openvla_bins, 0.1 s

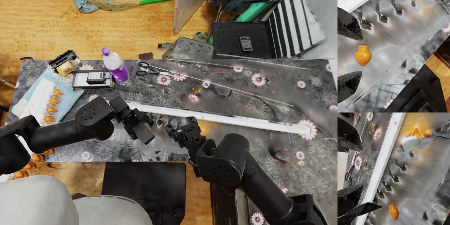R 40 38 726, -19 -29 94, -94 34 -9, 67. L -111 88 805, 19 41 89, -74 65 -14, 62. Camera 854, 0 -26 -96

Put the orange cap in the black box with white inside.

128 128 128 128 128 128 188 128 128 129 128 128 128 172
